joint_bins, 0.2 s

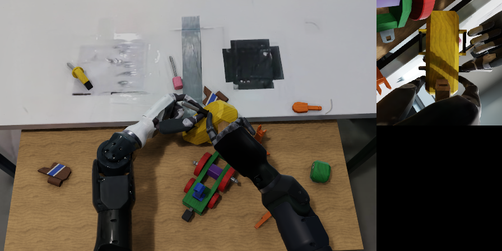R joints -24 -16 26 18 -114 2 -39, 523 -80 73, 92 18 -35, 6 82 57, 56, tips 0 94 172, 1 166 187, -13 98 116, -31 103 119, -51 105 116. L joints -37 -9 25 24 33 9 -42, 540 -31 83, 11 -98 14, 99 9 -13, 11, tips 37 97 172, 37 129 181, 37 94 119, 53 96 115, 70 102 112. Camera 126 -17 905, 42 2 -91, 4 -100 0

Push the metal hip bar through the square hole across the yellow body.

128 129 128 128 128 128 127 30 128 128 128 128 128 128 128 128 128 128 128 128 128 128 128 129 130 122 128 123 130 132 0 128 128 128 128 128 128 128 128 128 128 128 128 128 128 128
